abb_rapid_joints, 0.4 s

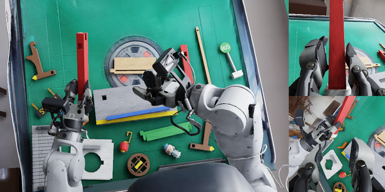R joints -67 -84 75 -128 -41 9 81, 388 21 346, 43 81 -40, 64 -58 -49, 46. L joints 106 -85 -89 -116 72 -13 -5, 439 193 220, 96 -29 -4, -27 -94 20, 26. Camera 216 33 1147, 17 -2 -98, -13 -99 0
T_ROB_R: MoveAbsJ [-67.4,-84.4,74.7,-128.3,-41.2,8.6,81.4], vmax, fine, tool0;
T_ROB_R: g_MoveTo 45.5;
T_ROB_L: MoveAbsJ [106.2,-84.6,-89.4,-116.1,72.0,-13.3,-5.1], vmax, fine, tool0;
T_ROB_L: g_MoveTo 25.8;

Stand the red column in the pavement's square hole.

T_ROB_R: MoveAbsJ [-56.5,-82.9,66.8,-124.7,-36.7,18.1,84.6], vmax, fine, tool0;
T_ROB_R: g_MoveTo 43.9;
T_ROB_L: MoveAbsJ [114.1,-85.6,-88.0,-119.8,72.5,-16.3,6.2], vmax, fine, tool0;
T_ROB_L: g_MoveTo 0.0;
